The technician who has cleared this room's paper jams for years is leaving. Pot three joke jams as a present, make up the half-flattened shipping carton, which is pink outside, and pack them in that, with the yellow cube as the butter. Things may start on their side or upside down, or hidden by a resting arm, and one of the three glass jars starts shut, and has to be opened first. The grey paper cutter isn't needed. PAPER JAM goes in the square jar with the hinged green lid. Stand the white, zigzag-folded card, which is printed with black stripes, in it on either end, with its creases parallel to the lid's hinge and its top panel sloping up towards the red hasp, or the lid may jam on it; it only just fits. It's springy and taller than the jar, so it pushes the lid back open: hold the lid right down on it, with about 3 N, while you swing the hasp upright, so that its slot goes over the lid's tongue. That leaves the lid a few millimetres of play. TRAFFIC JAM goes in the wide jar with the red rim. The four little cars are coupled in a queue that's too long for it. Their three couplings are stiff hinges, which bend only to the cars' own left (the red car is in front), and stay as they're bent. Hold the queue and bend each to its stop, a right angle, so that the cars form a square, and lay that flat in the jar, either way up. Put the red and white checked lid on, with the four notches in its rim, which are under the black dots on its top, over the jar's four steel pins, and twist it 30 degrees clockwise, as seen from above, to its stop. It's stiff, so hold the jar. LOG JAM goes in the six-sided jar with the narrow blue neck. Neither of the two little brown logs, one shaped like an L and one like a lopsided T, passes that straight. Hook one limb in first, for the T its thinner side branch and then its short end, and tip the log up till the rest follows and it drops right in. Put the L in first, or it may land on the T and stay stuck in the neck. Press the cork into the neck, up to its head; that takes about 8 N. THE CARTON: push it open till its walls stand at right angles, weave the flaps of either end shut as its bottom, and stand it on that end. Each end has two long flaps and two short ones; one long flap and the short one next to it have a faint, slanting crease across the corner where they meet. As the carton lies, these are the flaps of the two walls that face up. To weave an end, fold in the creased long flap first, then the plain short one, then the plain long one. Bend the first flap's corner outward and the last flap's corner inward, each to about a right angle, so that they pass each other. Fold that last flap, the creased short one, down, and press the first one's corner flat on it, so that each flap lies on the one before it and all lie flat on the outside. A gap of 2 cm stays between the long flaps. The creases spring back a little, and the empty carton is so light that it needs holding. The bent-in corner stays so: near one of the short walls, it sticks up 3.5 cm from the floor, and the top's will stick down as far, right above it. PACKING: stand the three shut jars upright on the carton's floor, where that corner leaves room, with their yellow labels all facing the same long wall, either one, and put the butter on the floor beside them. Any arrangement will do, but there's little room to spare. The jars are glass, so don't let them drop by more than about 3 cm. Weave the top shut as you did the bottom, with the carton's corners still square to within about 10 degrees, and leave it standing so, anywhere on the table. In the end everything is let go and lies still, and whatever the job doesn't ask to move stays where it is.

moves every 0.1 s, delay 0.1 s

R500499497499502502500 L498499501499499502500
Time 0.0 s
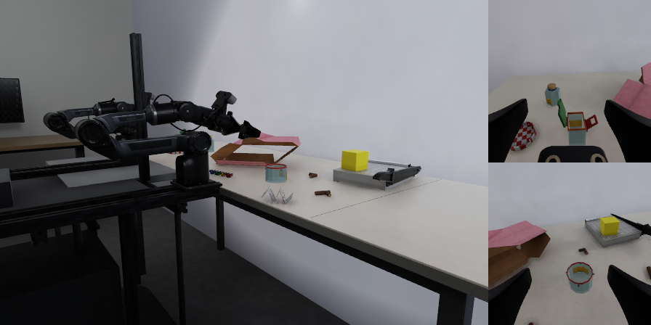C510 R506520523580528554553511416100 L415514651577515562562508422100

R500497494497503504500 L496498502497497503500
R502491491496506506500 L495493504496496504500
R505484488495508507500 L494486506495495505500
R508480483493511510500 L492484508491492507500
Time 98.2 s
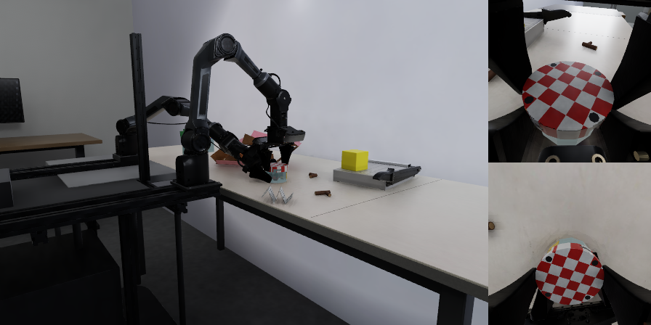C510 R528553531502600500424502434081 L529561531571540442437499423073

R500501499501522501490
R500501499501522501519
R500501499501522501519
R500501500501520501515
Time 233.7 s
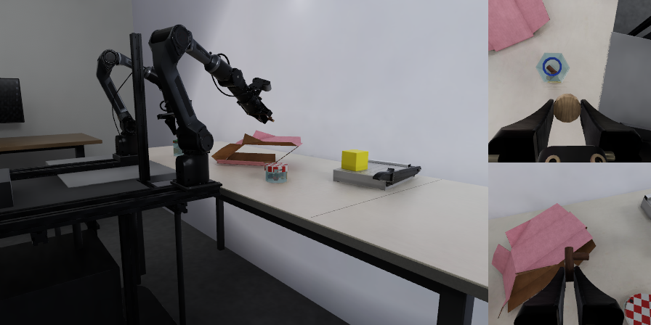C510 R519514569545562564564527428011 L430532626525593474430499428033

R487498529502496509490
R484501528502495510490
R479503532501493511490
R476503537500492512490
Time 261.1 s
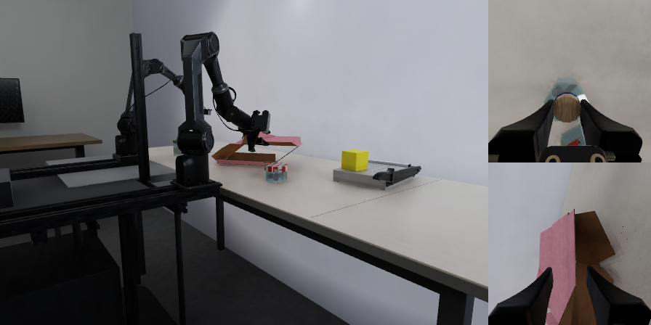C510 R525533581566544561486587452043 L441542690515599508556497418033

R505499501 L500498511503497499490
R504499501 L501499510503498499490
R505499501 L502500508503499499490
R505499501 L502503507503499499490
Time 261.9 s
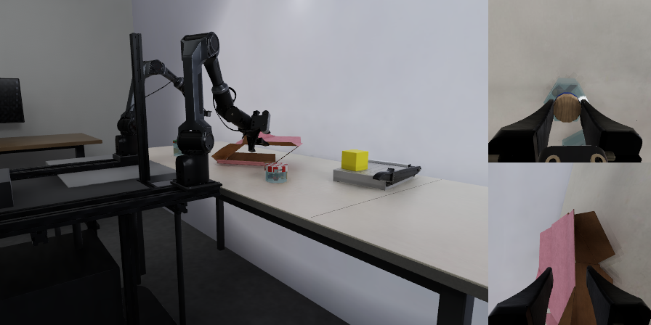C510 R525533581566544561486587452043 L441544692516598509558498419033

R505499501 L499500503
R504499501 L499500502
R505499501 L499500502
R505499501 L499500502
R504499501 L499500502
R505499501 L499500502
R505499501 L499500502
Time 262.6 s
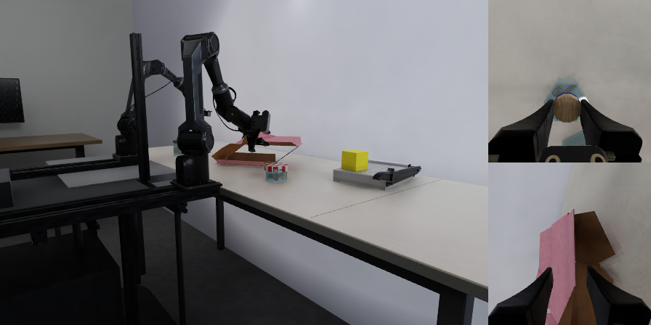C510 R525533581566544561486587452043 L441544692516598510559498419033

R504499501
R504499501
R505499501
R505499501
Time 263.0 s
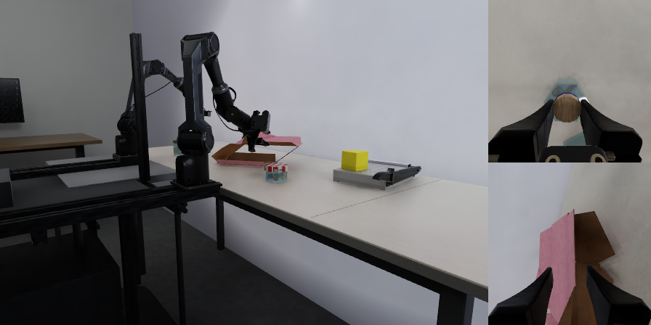C510 R525533581566544561486587452043 L441544693516598511559499419033

R504499501
R504499501 L500500500500500500527
R505499501 L500500499500500500527
R505499501 L500500499500500500522
R504499501 L501499500500500500505
R504499501 L502498500
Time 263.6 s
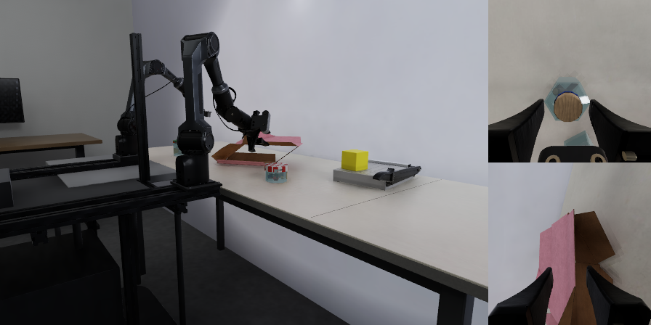C510 R525533581566544561486587452043 L441545693516598511559500419059

R505499501 L502497500
R505499501 L502498500
R504499501 L503498500
R505499501 L503497500
R505499501 L503498500
R505499501 L503498500
R504499501 L503497500
R504499501 L503497500
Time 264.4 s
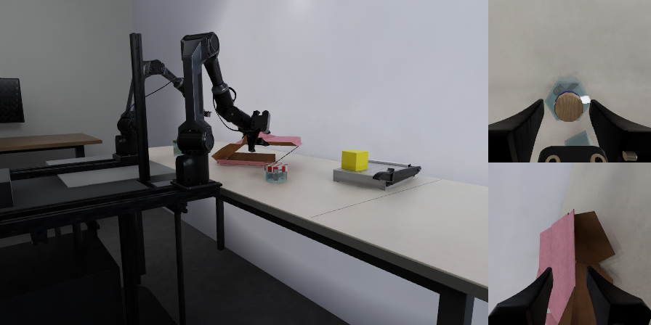C510 R525533581566544561487587452043 L440545693515598511558500419059

R504499501 L503498500
R504499501 L503498500
R503499501 L503498499
R503499501 L503497500
R503499501 L503498500
R503499501 L503498500
R503499502 L503497500
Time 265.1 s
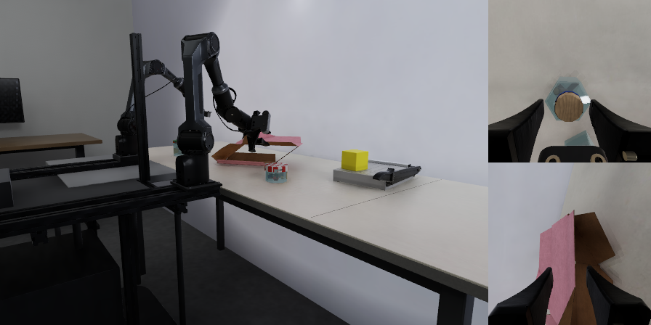C510 R526533581567543561487587452043 L440545693515598511559500419059

R503499502 L503497500
R502498501 L503498500
R502498501 L503498499
R502498501 L503498500
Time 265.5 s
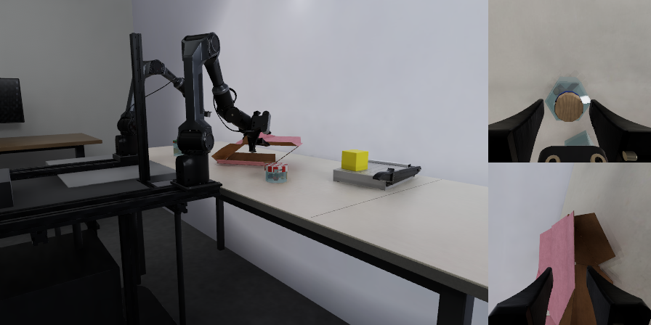C510 R526533581567543560487587452043 L440545693515598511559500419059

R501498501 L503497500
R501498501 L503497500
R501498501 L503497500
R501498501 L503498500
R506499505501500498500 L502498500
R510501509501501498500 L503497500
R514504514502503499500 L503498500
R515505514501503499500 L502498500
R514506513501504500500 L502498500
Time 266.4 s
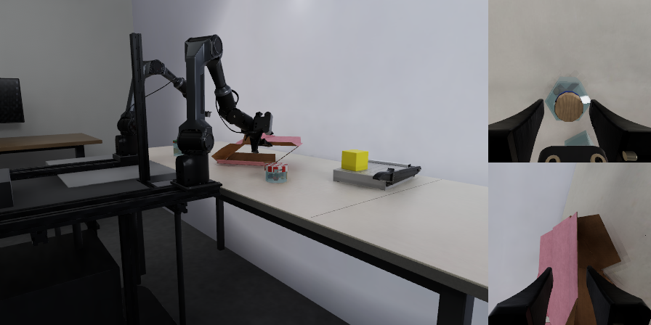C510 R530535585568542560488587452043 L440545693515598511559500419059

R510504507501503500500 L503498500
R508504505 L503498500
R508504504500502501500 L502498500
R508505505 L502498500
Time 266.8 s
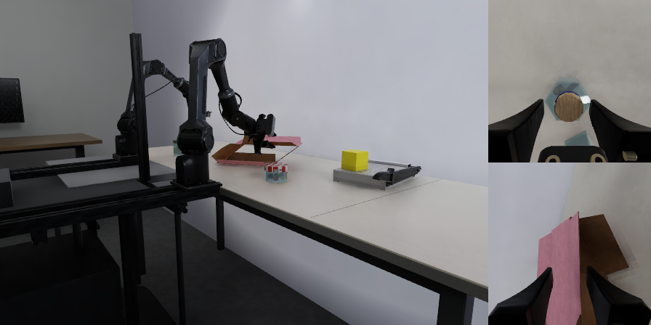C510 R533536587570542558487587453043 L440545693515598511559500419059

R506505505 L503498500
R505506504 L502498500
R506505504 L502498500
R506503505 L502498500
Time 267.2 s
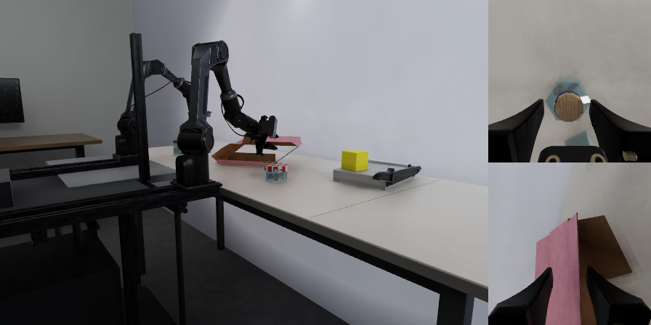C510 R535538588570542557486587453043 L440545693515598511559500419059

R504501504 L502498500
R501501503 L502498500
L502498500
L502498500
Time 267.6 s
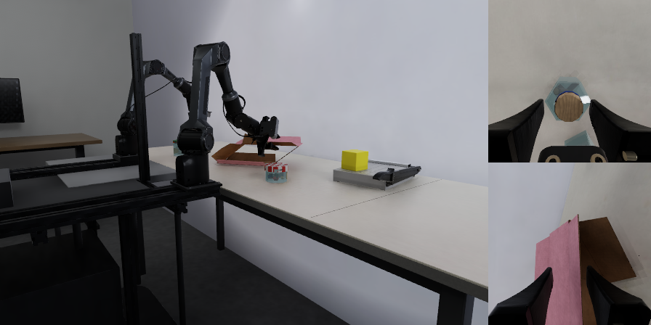C510 R536538589571542557486587453043 L441545693515598511559500419059

L502498500
L501498499
hold
hold
hold
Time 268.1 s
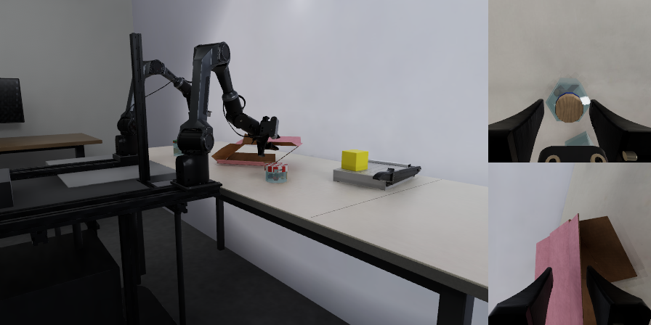C510 R536538589570542557486587453043 L441544693516598512559500419059

hold
R500500500500501500460
R500500500500501500460
R500500500500500500472
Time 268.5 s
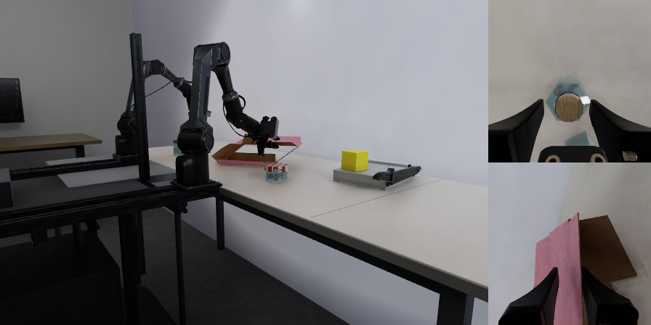C510 R536539589570542557485587454008 L441544693515598511559500419059

R500500499500500500492
hold
hold
hold
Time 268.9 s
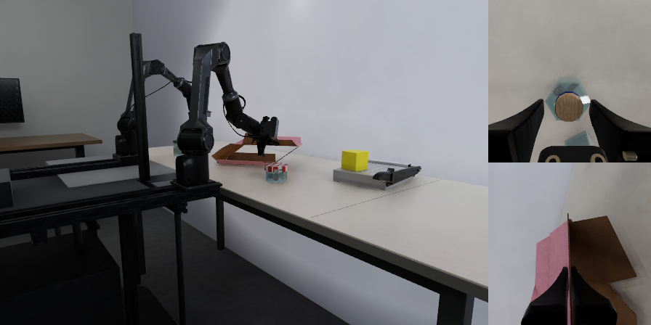C510 R536538589570542557485587454003 L441544693515598511559500419059

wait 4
L499491499
L498482498
L497471496
L496466493501501500500
L501479487506506501493
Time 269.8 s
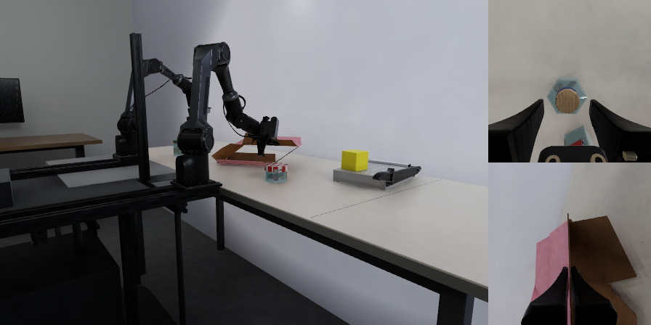C510 R536538589570542557485587454003 L440536692516598512559500419059

L506494481511510502493
L511506475515515503489
L515511473517517502492
L517511474517519499489
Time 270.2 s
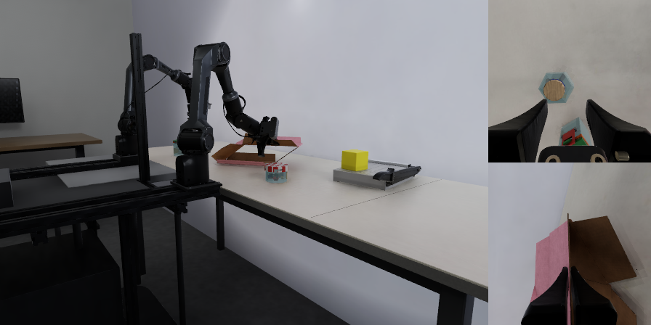C510 R536539589570542557485587454003 L442535684516596521547511413046

L518510474517520497492
L519509473516521495488
L520509472515521494491
L521508471513522493488
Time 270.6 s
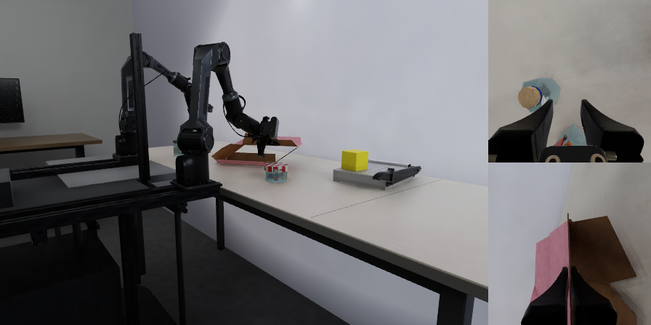C510 R536539589570542557485587454003 L448538674525591532528525407032

L521508470511522492492
L522508468509523491488
L522509466508523490491
L523509463505524489488
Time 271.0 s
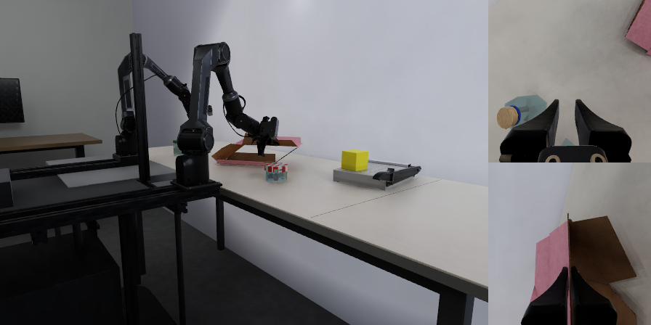C510 R536539589570542557485587454003 L454541665540585534508533406017

L524509461503524488492
L524509459501525488488
L524509457500525487492
L524510456498525488500
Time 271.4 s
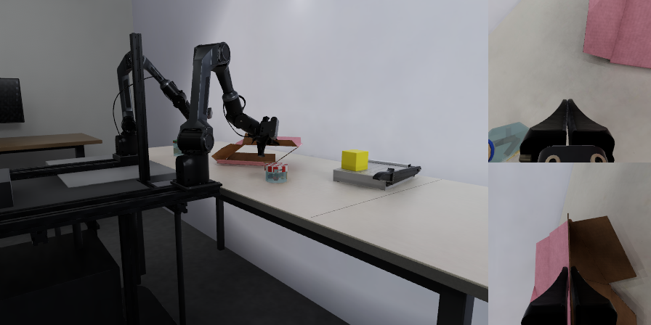C510 R536539589570542557485587453003 L461543653558578524490535407000

L523513455496524489500
L515511465496517493500
L513511466494516494500
L512511467493516494500
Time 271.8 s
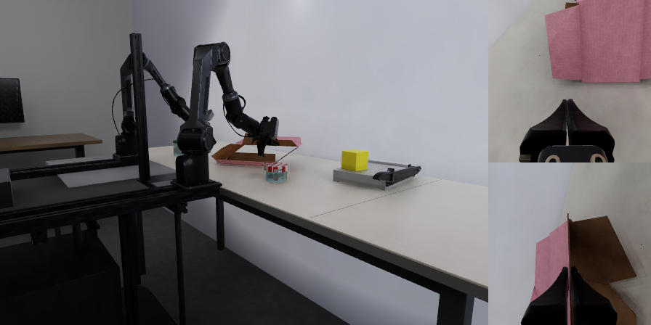C510 R536539589570542557485587453003 L468545643569572509476534409000

L511512468493516495500
L509511470492514496500
L507510475492511497500
L506508478492509497500
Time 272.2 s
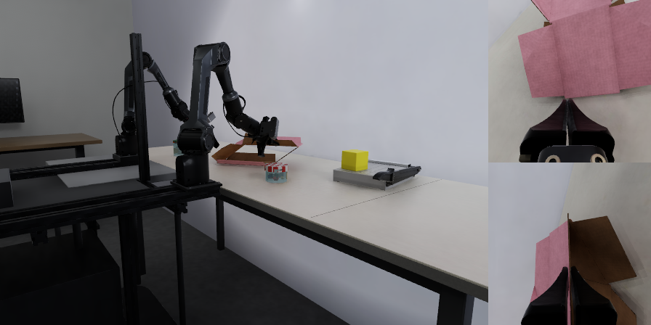C510 R536539589570542557485587453003 L472548634573568493464529411000

L506506481494508497500
L506505485495507497500
L505504489496506498500
L505503489496505498500
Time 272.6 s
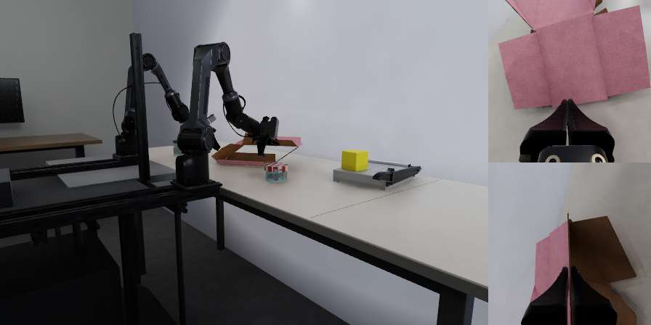C510 R536539589570542557485587453003 L473550630574566485459526412000

L505503489495505498500
L505503488495506498500
L504503489495505498500
L503503492497504499500
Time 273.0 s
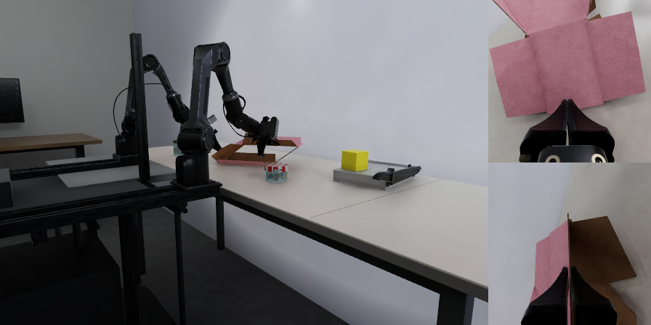C510 R536539589570542557485587453003 L475550627574564480456523413000

L501502494498503499500
L501502495498502500500
L501502496
L501502496
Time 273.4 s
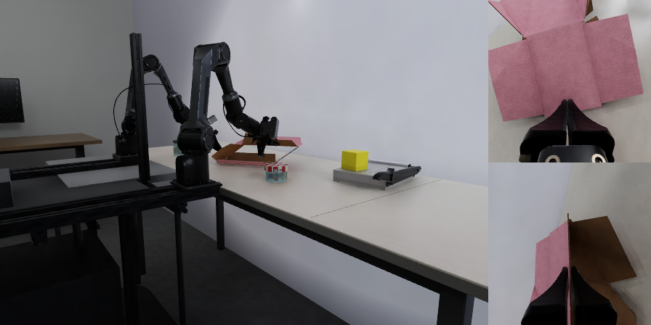C510 R536539589570542557485587453003 L475550627574564479456522413000

L500502496
L500502496
L500503496
L500503496
L500502496
L500502496
L500502496
L500502496
L505508495
L509514494
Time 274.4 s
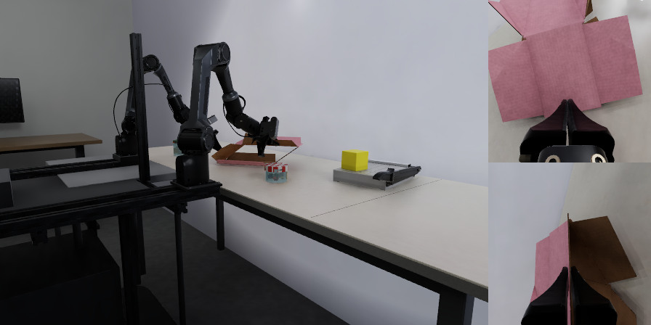C510 R536539589570542557485587453003 L475551627574564478456521413000

L513518494
L516519492
R495494502 L513513493
R489488504 L508507495
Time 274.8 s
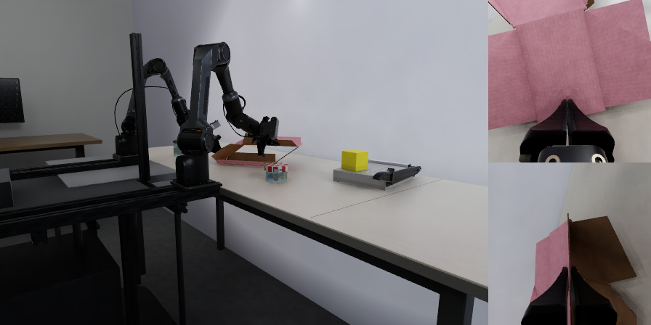C510 R536538589570542557485587453003 L479557626573565478455520413000

R482482506 L502501497
R477479509 L499499498
R474479510 L496498499
R469480514 L494498500
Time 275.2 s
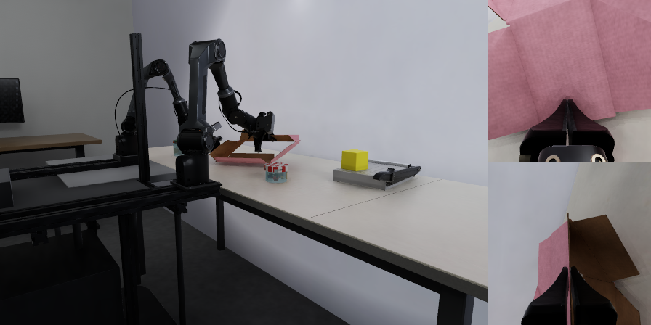C510 R531532589572542555486587452003 L479557626574564478456521413000

R465481517502499503498 L492499500
R463484518501498503498 L490499499
R461487519501498503498 L490501499
R461491520502497503498 L490502498
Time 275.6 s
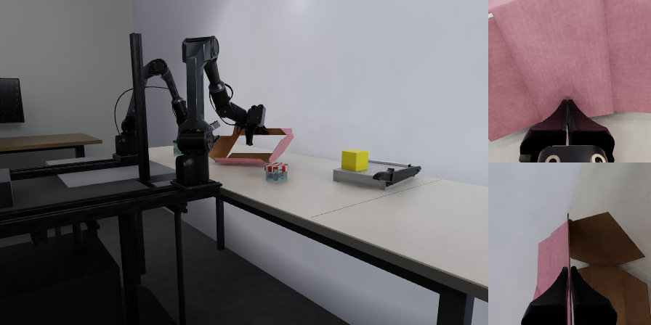C510 R523526591574541554486587453003 L478556627575563479457521412000

R469495517502497503498 L492503497
R471499516501496503498 L492503496501503500500
R473500516501496503498 L493502495500503499500
R474500515501496503498 L494501494500503499500
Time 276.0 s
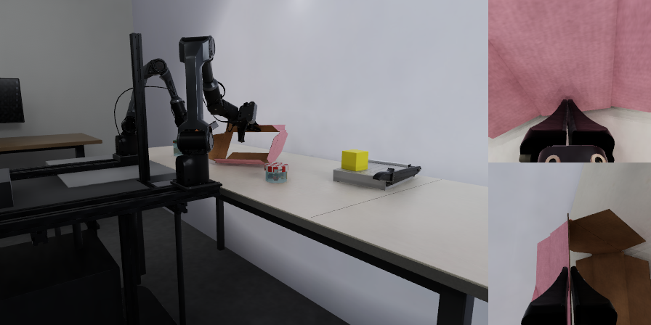C510 R516524594574541554486587453003 L475557628574564479457521412000

R476501514500496503498 L496500494500503499500
R480502512500497503498 L497500494500503499500
R482503512500497502498 L497499494500503499500
R482503512501497502498 L497499495500503499500
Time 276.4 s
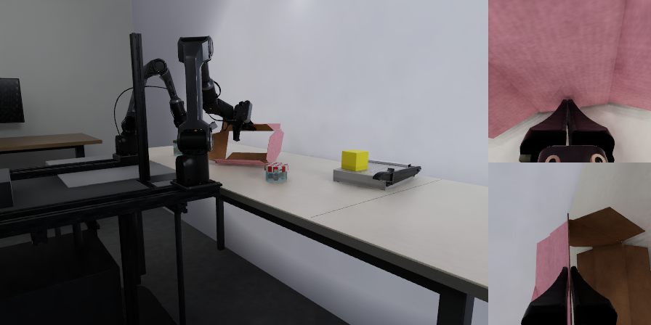C510 R512524595573541554485587453003 L474558628574564479457521412000

R482504512501497502498 L497499495500503498500
R482504512500497503498 L498499495500503498500
R485505511500497503498 L498499495
R487505510500497503498 L499499495
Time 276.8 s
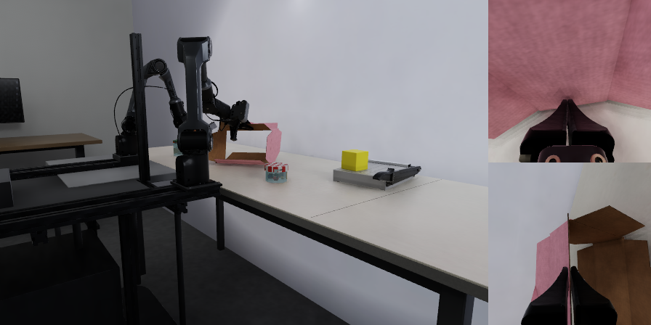C510 R510523596573541554486587454003 L474558628574564479456521413000

R489505509500497502498 L499499495
R490505509500497502498 L499499495
R490505509500497502498 L500498495
R490505508500497503498 L500498495
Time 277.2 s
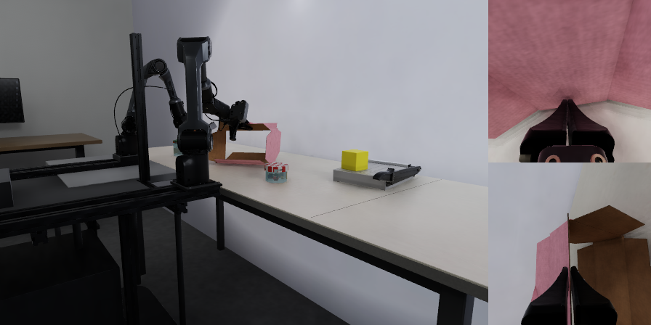C510 R509523597574541554486587454003 L474558628574564479456521413000

R490505508500497503498 L499499494
R490505509500497502498 L499499495
R490505509500496502498 L500499494
R490504509500497502498 L500499494
R490505509500497502498 L500498495
R490504509500496502498 L499499495
R490505509500497503498 L500499495
R490505508500497503498 L500499494
R490505509500496502498 L502499493
R490505509500496502498 L505498492
R490505509500496502498 L506498492
R490505509500496502498 L506499492
R491505509500496502498 L505499493
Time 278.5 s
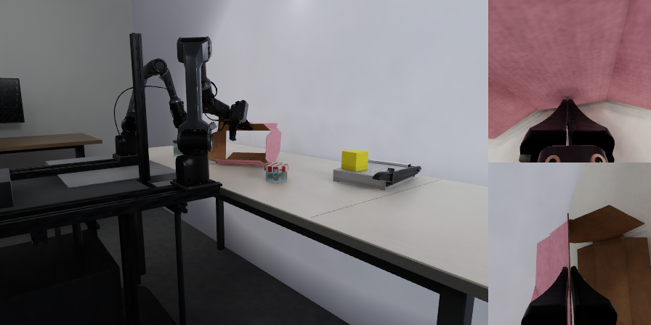C510 R509523597574541554485587454003 L474558628574564478456521413000

R491505509500496502498 L504499494
R490505508500496502498 L504498495
R490505508500497503498 L504498495
R491505508500497503498 L504498495
R490505508500496502498 L504498495
R491505508500496502498 L504498495
R491505508500497502498 L503499495
R490505508500497502498 L502499497
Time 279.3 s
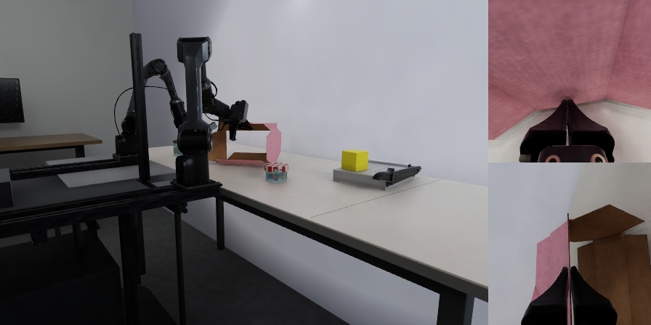C510 R509523597573541554485588454003 L475558627574564477455522413000

R490505508500496502498 L501499498
R491505508500496502498 L501499498
R491505508500497502498 L501499498
R491505508500497502498 L501499498
R491505508500496502498 L501499498
R491505508500496502498 L501499498
R491505508500497503498 L501499499
R491505508500497503498
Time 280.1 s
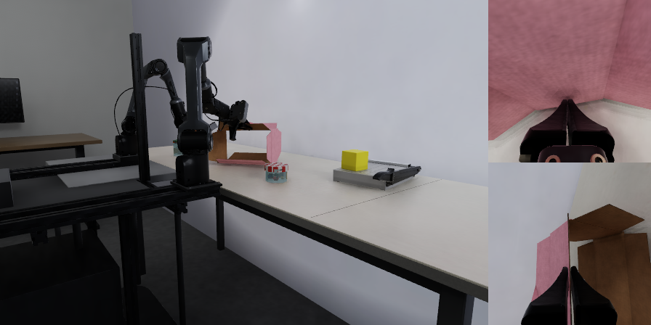C510 R509523597573541554486588454003 L475558626574564477455521413000

R491505508500497502498
R491505508500497502498
R491505508500497503498
R491505508500497503498 L495496502
R491505508500497502498 L490494504
R491505508500497502498 L480491507
R491505508500497503498 L471489510
R492505507500497502498 L470491512506498502500
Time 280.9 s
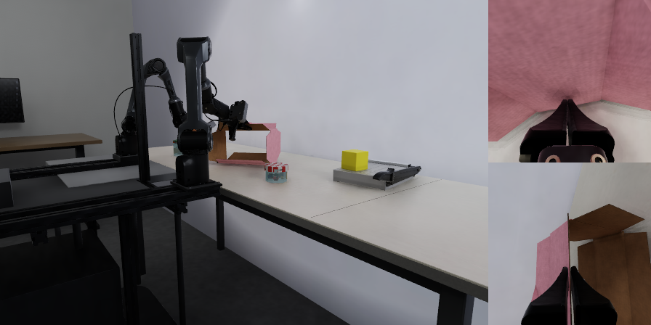C510 R508524597573541555485588454003 L472554627575561476454522414000

R494504506500498502498 L473493511511497503500
R494504506 L476494510518497504500
R495504506 L477496511522497505500
R495503506 L476495511523496507500
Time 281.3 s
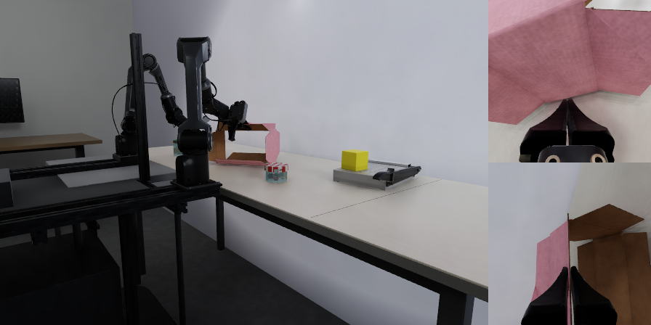C510 R508524597572541555485587454003 L467549629576563486455536418000

R495503506 L474493512523496508500
R495503506 L471491512521496510500
R495503506 L469490512518496511500
R495503506 L469490511512495512500
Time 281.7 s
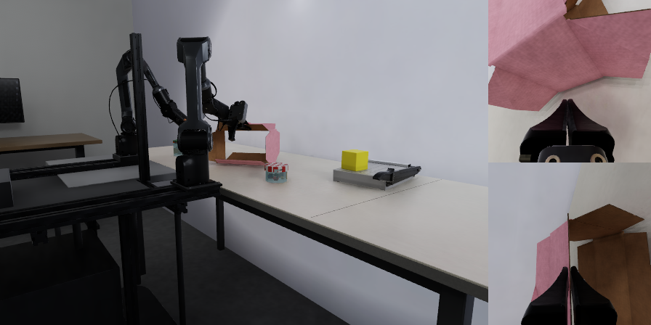C510 R508524598572542556485587454003 L462543632574567504455553428000

R495503504 L469490509507495513500
R497502503 L470488508501495513500
R499502501 L472483508498495512500
R499499504499494500498 L474480506493495510500
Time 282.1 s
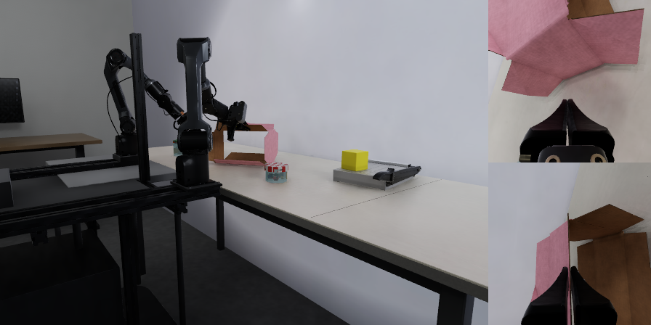C510 R507524599571542556485587454003 L454537634567574512454553429000

R499496508498488500498 L476480503489496509500
R498497513496481500498 L479480500483496505500
R499497514495478500498 L481478499480497502500
R500497515494476500498 L487479495479500498500
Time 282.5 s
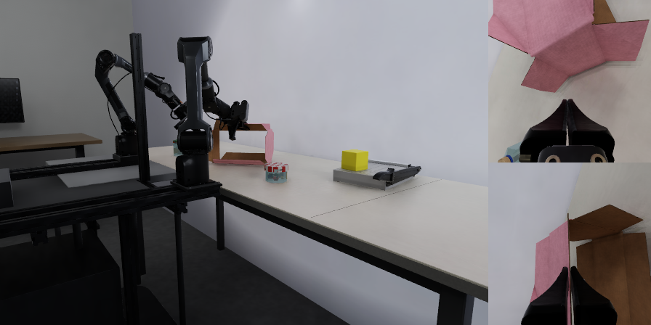C510 R506524603561545566492586449003 L449529637563577506457541420000

R499498515493476499498 L492480491478502495500
R498498516492475499498 L498487489479504495500
R497497516491475498498 L502492488481505495500
R497497515490476497498 L503497488484505496500
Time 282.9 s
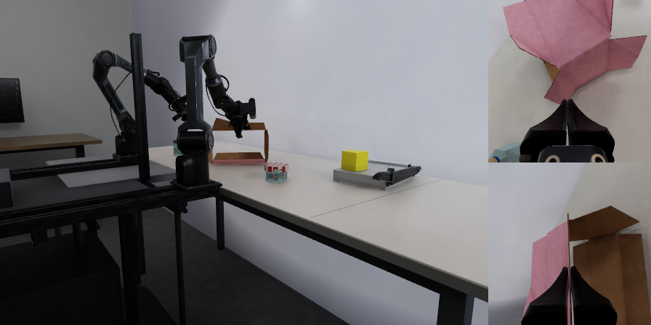C510 R506523609541550576506582443003 L449523637568572491459528413000

R498499515490477497498 L502501488487505498500
R500500512491480496498 L500501489490504499500
R500500510491483496498 L499500490493503500500
R500501509489483495498 L498500491495502501500
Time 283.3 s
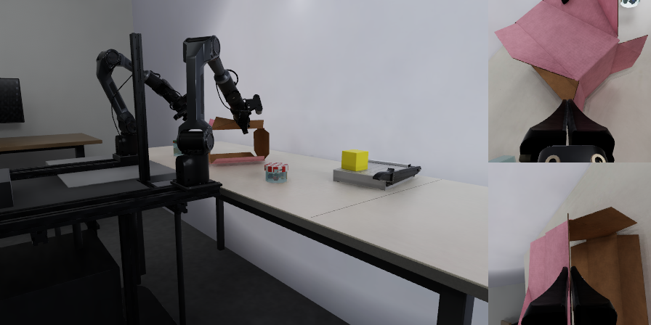C510 R505522614524556579522576439003 L450523636570570485458522412000

R501501510487483494498 L497500492495502501500
R502501510485482492498 L497501492495502501500
R502502509485482490498 L496501492495502501500
R502502508485482489498 L497501492495502501500
